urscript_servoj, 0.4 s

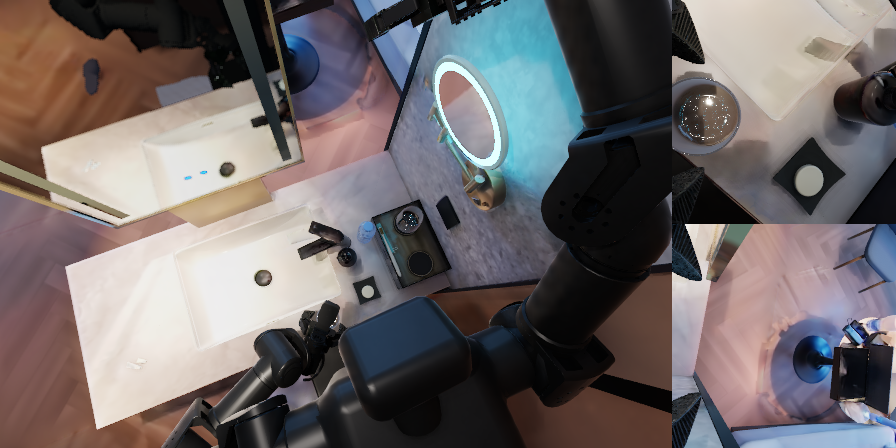R joints -152 -12 152 -39 -154 79 3, 595 -215 716, 53 11 -84, 17 -99 -3, 95. L joints 6 52 -51 -137 58 59 41, 146 93 78, 26 -27 -93, -71 -71 0, 90. Camera 179 51 1207, 22 -8 -97, -36 -93 0
servoj([-2.6559, -0.2125, 2.6462, -0.6864, -2.6803, 1.3833, 0.0488]) # right
rq_move(0) # right
servoj([0.1115, 0.9110, -0.8862, -2.3980, 1.0078, 1.0285, 0.7242]) # left
rq_move(13) # left

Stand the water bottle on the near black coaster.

servoj([0.0820, 0.8522, -0.7844, -2.4800, 1.2313, 1.1754, 0.8937]) # left
rq_move(98) # left
